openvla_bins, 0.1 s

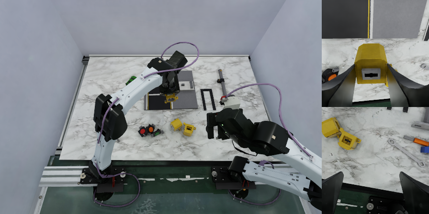R 236 83 688, -11 -24 96, 98 -16 7, 86. L 46 -66 818, 11 10 99, 98 -16 -9, 44. Camera 840, 0 -49 -87

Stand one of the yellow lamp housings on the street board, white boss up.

128 128 128 128 128 128 255 121 128 143 124 115 114 0
